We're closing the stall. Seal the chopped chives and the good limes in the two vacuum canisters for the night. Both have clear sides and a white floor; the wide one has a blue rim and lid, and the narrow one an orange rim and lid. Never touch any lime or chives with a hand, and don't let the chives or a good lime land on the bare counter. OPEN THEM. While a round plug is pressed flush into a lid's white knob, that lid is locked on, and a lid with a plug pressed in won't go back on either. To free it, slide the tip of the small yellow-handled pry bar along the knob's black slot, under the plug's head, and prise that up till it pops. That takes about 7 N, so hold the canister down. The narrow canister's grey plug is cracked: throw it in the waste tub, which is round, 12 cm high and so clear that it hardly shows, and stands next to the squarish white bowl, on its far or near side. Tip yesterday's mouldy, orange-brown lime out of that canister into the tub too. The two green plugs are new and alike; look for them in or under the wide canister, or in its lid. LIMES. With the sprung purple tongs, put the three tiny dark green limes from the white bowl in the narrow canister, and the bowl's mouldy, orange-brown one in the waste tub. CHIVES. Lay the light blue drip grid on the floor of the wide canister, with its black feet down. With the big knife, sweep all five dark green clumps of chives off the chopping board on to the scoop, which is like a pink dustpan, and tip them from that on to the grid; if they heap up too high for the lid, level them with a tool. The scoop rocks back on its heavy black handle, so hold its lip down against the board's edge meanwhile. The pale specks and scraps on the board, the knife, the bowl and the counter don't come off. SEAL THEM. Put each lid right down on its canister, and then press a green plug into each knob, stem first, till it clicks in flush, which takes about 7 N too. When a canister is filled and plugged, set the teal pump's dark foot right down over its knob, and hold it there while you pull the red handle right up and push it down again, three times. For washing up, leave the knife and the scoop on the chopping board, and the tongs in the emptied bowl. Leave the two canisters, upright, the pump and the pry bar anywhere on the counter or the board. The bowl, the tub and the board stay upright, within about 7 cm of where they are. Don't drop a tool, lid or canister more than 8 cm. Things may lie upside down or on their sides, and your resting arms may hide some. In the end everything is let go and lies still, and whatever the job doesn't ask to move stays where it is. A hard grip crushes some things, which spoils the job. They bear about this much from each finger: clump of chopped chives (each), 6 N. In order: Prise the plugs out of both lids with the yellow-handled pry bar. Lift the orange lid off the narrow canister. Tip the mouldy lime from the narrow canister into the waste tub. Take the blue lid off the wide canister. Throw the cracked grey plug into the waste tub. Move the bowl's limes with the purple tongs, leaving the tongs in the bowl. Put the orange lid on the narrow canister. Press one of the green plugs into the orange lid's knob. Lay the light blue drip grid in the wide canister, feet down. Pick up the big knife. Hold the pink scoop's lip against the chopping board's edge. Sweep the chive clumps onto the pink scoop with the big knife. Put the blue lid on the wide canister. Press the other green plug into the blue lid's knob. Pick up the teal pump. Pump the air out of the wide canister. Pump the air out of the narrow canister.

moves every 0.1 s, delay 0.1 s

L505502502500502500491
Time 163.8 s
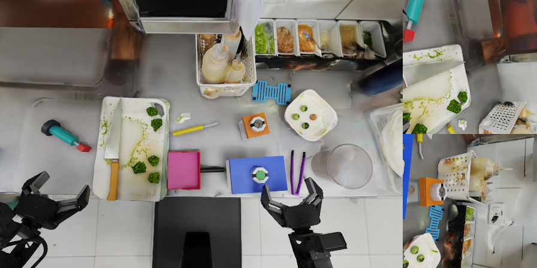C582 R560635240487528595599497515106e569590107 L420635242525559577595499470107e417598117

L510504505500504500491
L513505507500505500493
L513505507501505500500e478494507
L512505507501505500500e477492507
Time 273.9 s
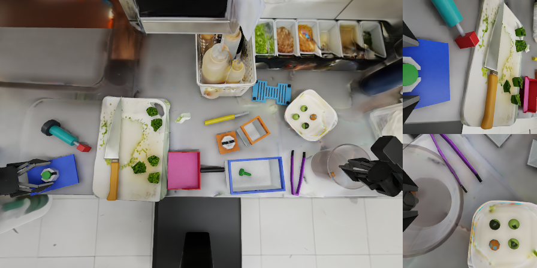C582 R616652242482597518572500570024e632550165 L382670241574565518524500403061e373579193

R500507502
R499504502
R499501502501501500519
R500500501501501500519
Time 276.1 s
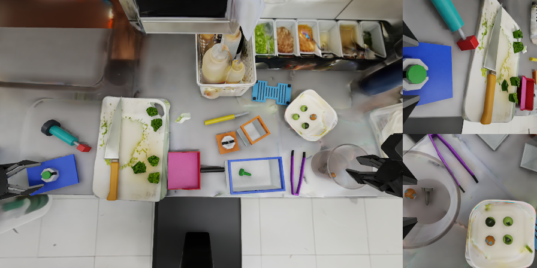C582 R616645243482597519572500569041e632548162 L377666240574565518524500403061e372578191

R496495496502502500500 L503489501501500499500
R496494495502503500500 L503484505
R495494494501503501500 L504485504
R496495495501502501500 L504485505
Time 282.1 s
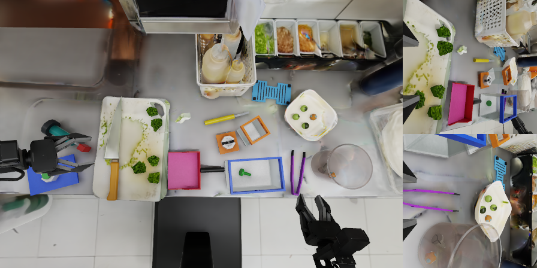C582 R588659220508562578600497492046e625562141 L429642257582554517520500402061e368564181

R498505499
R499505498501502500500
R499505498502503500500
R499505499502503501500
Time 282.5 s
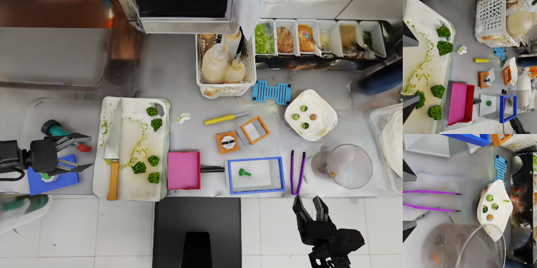C582 R587661219509560579599498490050e625565140 L429642257582554517520500402061e368564181

R499505499e487510478
R499504499501502501500e483509472
R501503499502504501500
R499504499502503501500
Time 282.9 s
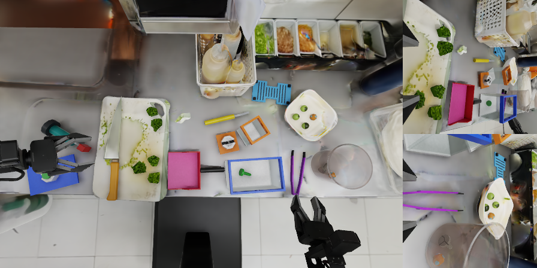C582 R587663219511558580599499487050e620569133 L429642257582554517520500402061e368564181

R499505498501503501500e482511477
R499503499e479508474
hold
R501499501
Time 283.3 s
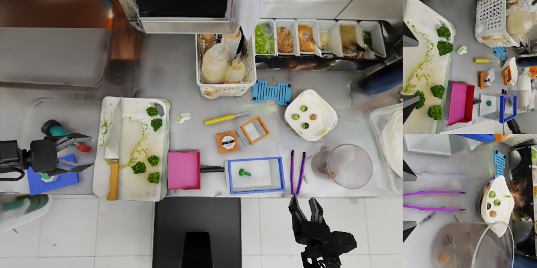C582 R586664218513558581599500484050e614573126 L429642257582554517520500402061e368564181

hold
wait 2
R499508505
R499515509
R499511508e482517487
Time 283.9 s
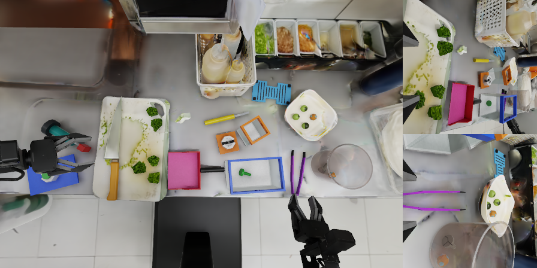C582 R586666220513557581599500484050e613575125 L429642257582554517520500402061e368564181

R501509507e479516484
R503509507
R503509507
R500506503e482511488
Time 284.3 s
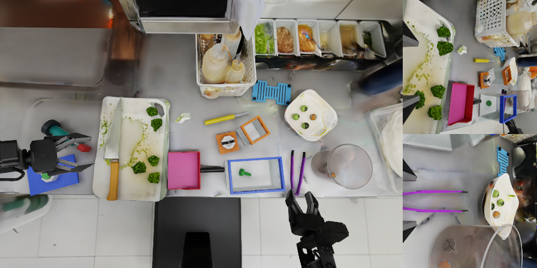C582 R586670222513557581599500484050e607581121 L429642257582554517520500402061e368564181

R500505502e477511484
R503504504
R503505505
R501507504e480512491
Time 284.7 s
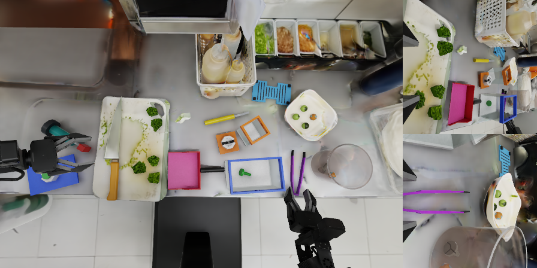C582 R587673224513557581599500484050e601585118 L429642257582554517520500402061e368564181

R500507503e474514488
R503504503
R503501502501501499473
R501501500500500499473e494502497
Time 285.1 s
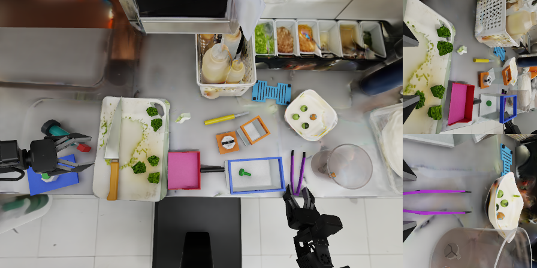C582 R587675225513557581599500484045e595588116 L429642257582554517520500402061e368564181

R500501499500500500482
R501500500500501500495
hold
hold
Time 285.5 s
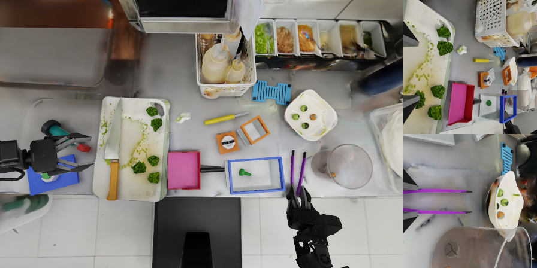C582 R587675225514557581599499484027e593589115 L429642257582554517520500402061e368564181

R499500500500500501506
hold
hold
hold
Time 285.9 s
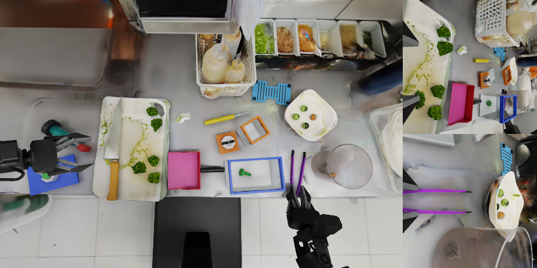C582 R587675225513557581599500484027e593589115 L429642257582554517520500402061e368564181

hold
R500498500500500500509 L506500500
R500497500 L512500500
R500497499e486501492 L516499499
R500498498e482502490 L516499499
R502497499 L516499499500501499500
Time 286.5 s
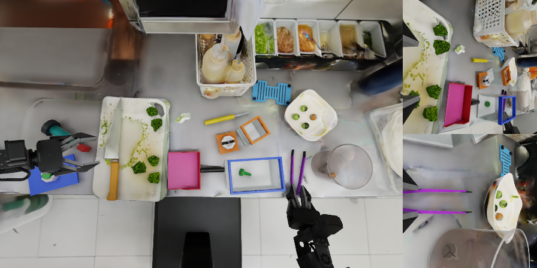C582 R586674225513557581599500484027e591589114 L434642257582554517521500402061e368564181

R501497499 L516499499
R500497499e489500494 L515500499
R500498499e486501494 L512500499
R502497499 L512500499
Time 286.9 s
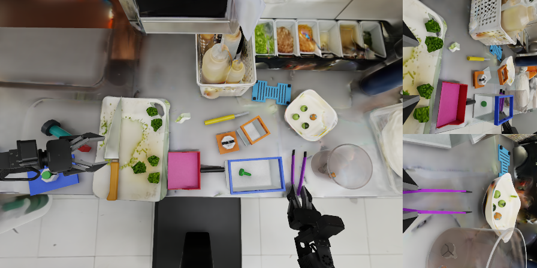C582 R587673225513557581599500484027e587589112 L439642257583553517520500402061e368564183

R501497500 L514500499
R500497499 L516499499
R500497498 L516499499
R500497498e495498497 L516499499
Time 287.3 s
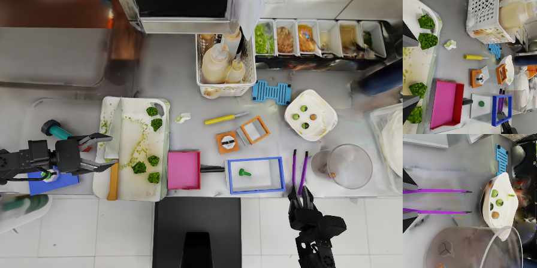C582 R587671225513557581599500484027e585589111 L445642257583553517521499402061e369565184

R500498498e494499497 L516499499
R501497499 L516499500
R501498499 L513499500
R500498499499499499500 L513499499
